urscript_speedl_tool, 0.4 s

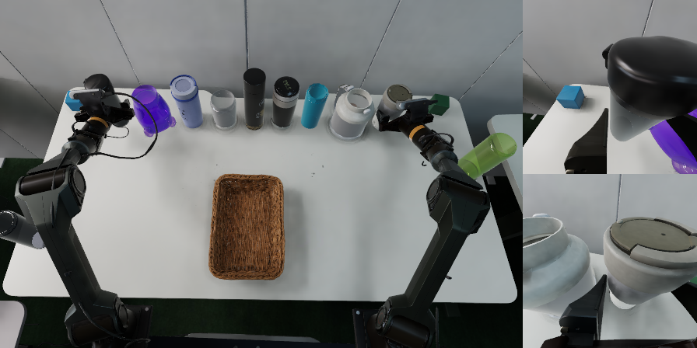R 448 837 615, -18 44 88, 98 -1 20, 97. L -443 821 614, -7 46 88, 100 -2 9, 89. Camera 923, 2 91 42, 100 -2 0

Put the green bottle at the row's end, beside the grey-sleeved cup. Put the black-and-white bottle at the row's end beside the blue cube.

speedl(in_tool([0.001, 0.007, -0.028, -0.02, -0.01, 0.00]), a=5) # right
rq_move(0) # right
speedl(in_tool([0.003, 0.001, -0.044, 0.00, 0.00, -0.01]), a=5) # left
rq_move(22) # left
